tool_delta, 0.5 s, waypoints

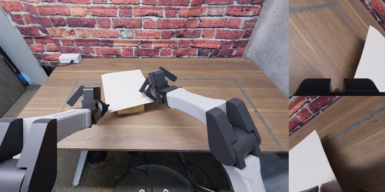R 14 541 540, -12 55 83, 84 51 -21, 74. L -207 556 450, -26 61 75, 63 -48 61, 0. Camera 610, -1 72 70, 100 1 0

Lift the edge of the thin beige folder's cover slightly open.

R501486494504498501500 L500513499495498500500
